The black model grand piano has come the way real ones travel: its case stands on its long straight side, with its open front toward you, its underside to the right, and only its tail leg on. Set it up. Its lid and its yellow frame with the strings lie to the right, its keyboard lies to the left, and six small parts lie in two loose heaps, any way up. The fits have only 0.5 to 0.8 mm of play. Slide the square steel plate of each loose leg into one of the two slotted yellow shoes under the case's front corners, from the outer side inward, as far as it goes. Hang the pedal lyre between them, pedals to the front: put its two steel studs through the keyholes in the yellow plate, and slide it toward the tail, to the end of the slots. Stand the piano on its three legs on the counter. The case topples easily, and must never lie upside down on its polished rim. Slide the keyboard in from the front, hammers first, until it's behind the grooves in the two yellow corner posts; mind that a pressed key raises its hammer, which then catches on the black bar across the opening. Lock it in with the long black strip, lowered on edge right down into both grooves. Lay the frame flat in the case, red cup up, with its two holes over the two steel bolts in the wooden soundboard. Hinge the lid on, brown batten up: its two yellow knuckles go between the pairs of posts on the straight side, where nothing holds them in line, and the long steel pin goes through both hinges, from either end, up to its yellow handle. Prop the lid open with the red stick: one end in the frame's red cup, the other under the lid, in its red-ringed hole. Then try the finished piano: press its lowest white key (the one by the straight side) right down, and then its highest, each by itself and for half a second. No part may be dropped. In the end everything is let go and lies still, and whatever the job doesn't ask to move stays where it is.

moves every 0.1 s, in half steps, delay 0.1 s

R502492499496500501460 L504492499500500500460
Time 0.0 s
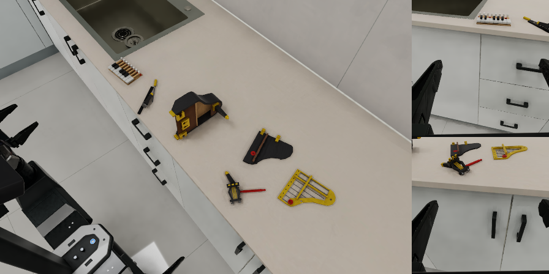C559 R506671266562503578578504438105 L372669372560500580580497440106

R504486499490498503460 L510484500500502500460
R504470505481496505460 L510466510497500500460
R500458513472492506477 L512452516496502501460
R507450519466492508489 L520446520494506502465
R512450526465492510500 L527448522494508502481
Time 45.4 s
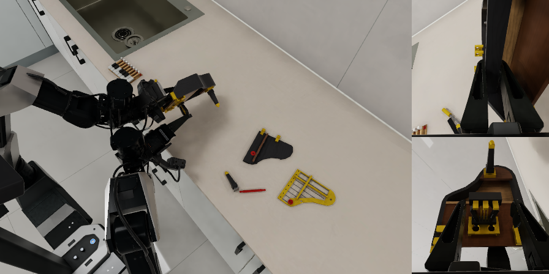C559 R491661363569505572461586531046 L485656383573523564548549427014

R487496487
R487496487
R487496487
R489496486
R489496489
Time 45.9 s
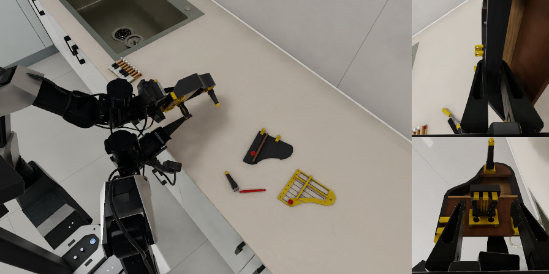C559 R489661360569505572461586531046 L485656384573523564548549427014

R492498493
R496498495
R499498496
R498498497
R499496498
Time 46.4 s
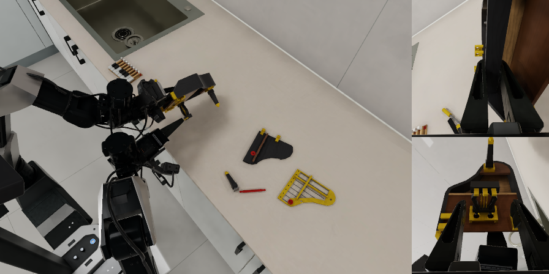C559 R488660360569505572460586531046 L485656384573523564548549427014

hold
hold
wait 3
R499490488497498500485
R497480480493498501485
R497454454487496500491
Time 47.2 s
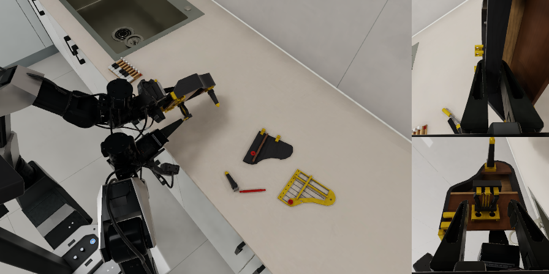C559 R488659358568507573460587529032 L485656384573523564548549427014

R498434436486494498500
R510430431484494499500
R519442437482494499500
R533466464477494500500
R543484487476494501500
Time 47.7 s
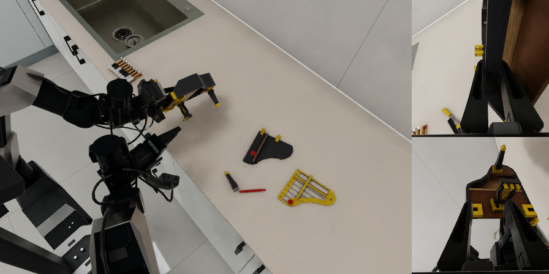C559 R490649344564520574460591509031 L485656384573523564548549427014

R555504503473496501500
R557518509470498503500
R559522505469498506500
R558520500469498509500
R560522489469500512500
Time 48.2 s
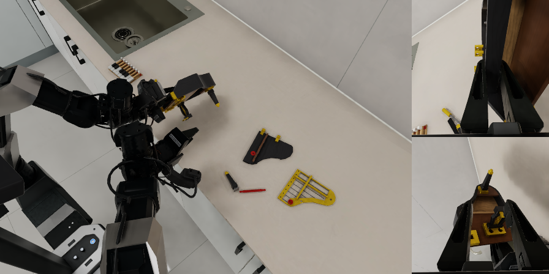C559 R502654345559542569456588484031 L485656384573523564548549427014

R559522485470500513500
R557522476471500515500
R555520470472502516500
R549518462472502519500
R544516456472502522500
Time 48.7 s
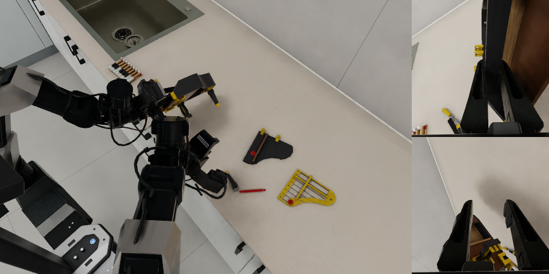C559 R514660338550566556444574462031 L485656384573523564548549427014

R541514448474504525500
R536512445477506526500
R529508440478506527500
R524504436478506530500
R518500435479508532500
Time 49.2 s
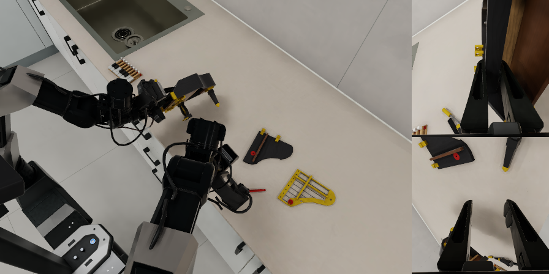C559 R520663323532587538428549450031 L485656384573523564548549427014

R514498436482510532500
R513512465484510532500
R515526491484512532500
R519540518485510527500
R519544528489506519500
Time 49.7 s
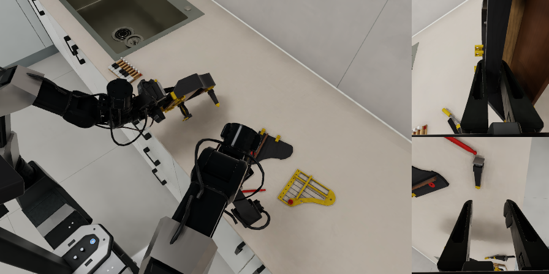C559 R522666316510596525415521452031 L485656384573523564548549427014

R516538528493504513500
R512530521493504511500
R511524517496504508500
R509520515498502507500
R507516512496502505500
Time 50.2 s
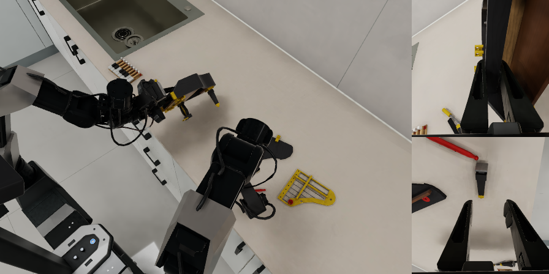C559 R524673321502598520412512453031 L485656384573523564548549427014

R506514511496502505500
R505514509496502505500
R507514509498504504500
R507514509498504504500
R505508506
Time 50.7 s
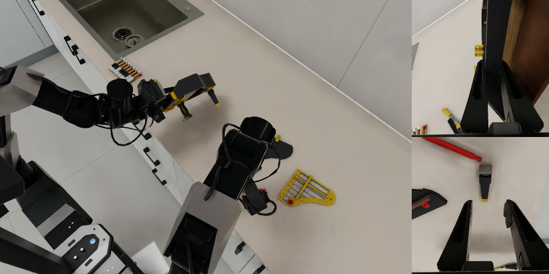C559 R525676323500598518411508455031 L485656384573523564548549427014

R502504503
hold
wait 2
R501514502500500503500
R500528503496500505500
R500536503494498505500
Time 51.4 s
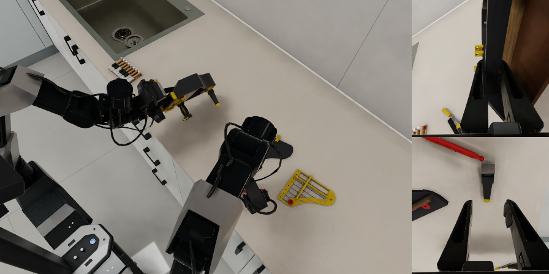C559 R525678324498598518411506455031 L485656384573523564548549427014

R500538503492498503500
R498532504495498504500
R497526502
R498522501497500502500
R498520501
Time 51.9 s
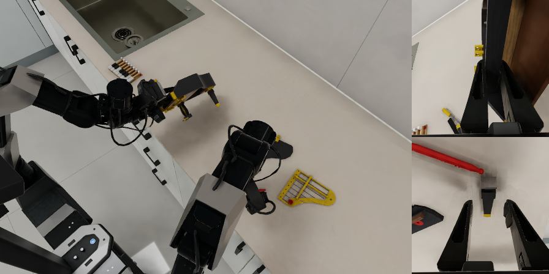C559 R525684325496599514411503455031 L485656384573523564548549427014

R500516503497498502500
R498516501
R500516503496500501500
R500512500
R500508500
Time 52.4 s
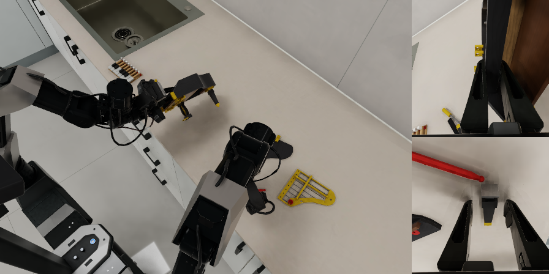C559 R525688325494599512411500455031 L485656384573523564548549427014

hold
hold
hold
R500502500500498500469
R500502500500498500468
R500502500500500500482
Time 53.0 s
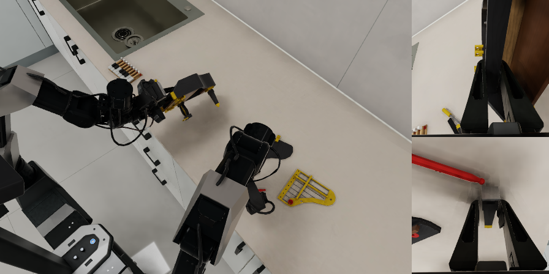C559 R525688325494599512411501455014 L485656384573523564548549427014

R500502500498500501487
R500502500498500501487
R500502500500500500487
R500484500
R500464500
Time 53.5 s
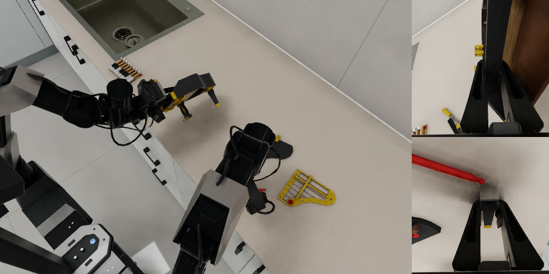C559 R525688325494599511411500455014 L485656384573523564548549427014

R501452502
R501448504
R501466504
R501486504
hold
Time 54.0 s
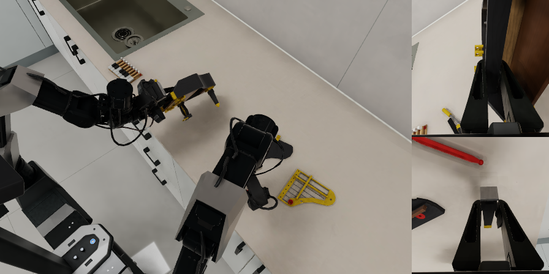C559 R525680325494599512411500454014 L485656384573523564548549427014

hold
R500494500
R500494500
hold
hold
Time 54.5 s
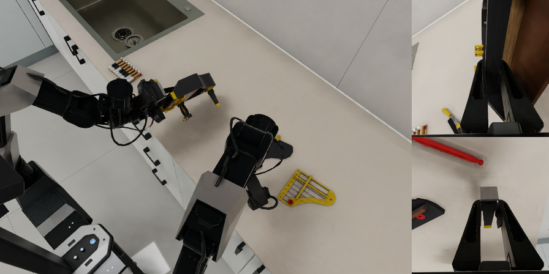C559 R525680325494599511411500454014 L485656384573523564548549427014

hold
R497498502502494499490 L500500503504504502490
R496496505504488499490 L501500504507506502490
R493494511508478497490 L501500507514510505490
R491494515510472497490 L502498506518514507490
R486490518512468496490 L501496507522516508490
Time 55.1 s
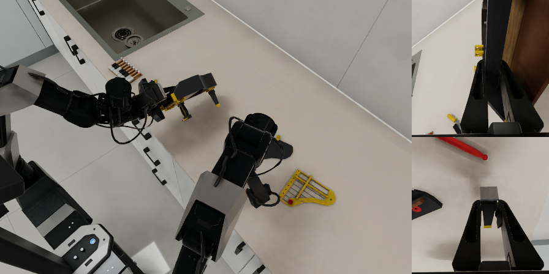C559 R524679327494599515418504442014 L485656384577521560541557428014

R485492517511466494490 L501492507523516507490
R485492517511464494490 L499490508525516506490
R485490517512464496490 L499490506528516506490
R486490518514466495490 L498490507529516505490
R486490518512466493490 L496488505528516504490
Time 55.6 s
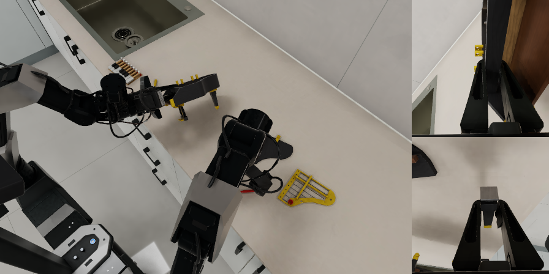C559 R521677332494597523441515421014 L486654385585513551525575439014

R484490515511466491490 L495488506528514504490
R485490517512466493490 L494488505527512502490
R484488515514466492490 L494490502518508501490
R484488515513466490490 L494494502511506501490
R483488513513466490490 L496494501506502501490
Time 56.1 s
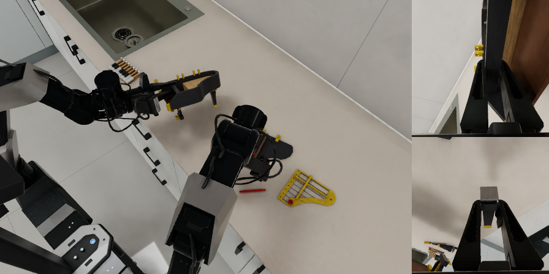C559 R518674335493595530469527409014 L486653385589507544517586452014

R484488515513466490490 L497494502
R484490515513466490490 L498496501
R482488516513466490490 L499496498
R483488513513466490490 L499496498
R483488513513466490490 L499496498
